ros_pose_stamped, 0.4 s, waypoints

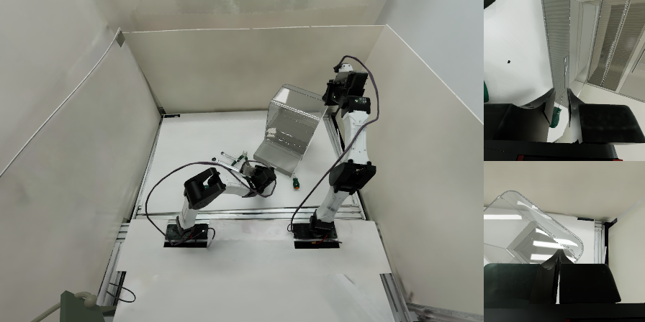R 517 -346 367, 90 13 -41, 13 -99 -3, 0. L 301 -113 64, 84 -24 -49, 42 -28 86, 22. Camera -182 20 954, 52 2 -85, 0 -100 -2
right_pose: {position: {x: 0.5169, y: -0.3461, z: 0.3672}, orientation: {x: -0.839, y: -0.046, z: -0.540, w: 0.049}}
right_gripper: {position: 0.0000}
left_pose: {position: {x: 0.3015, y: -0.1131, z: 0.0642}, orientation: {x: 0.726, y: 0.464, z: 0.334, w: 0.382}}
left_gripper: {position: 0.0215}

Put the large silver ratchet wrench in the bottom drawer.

right_pose: {position: {x: 0.5159, y: -0.3472, z: 0.3962}, orientation: {x: -0.816, y: -0.051, z: -0.574, w: 0.042}}
left_pose: {position: {x: 0.2934, y: -0.1030, z: 0.0698}, orientation: {x: 0.722, y: 0.472, z: 0.329, w: 0.384}}
left_gripper: {position: 0.0223}
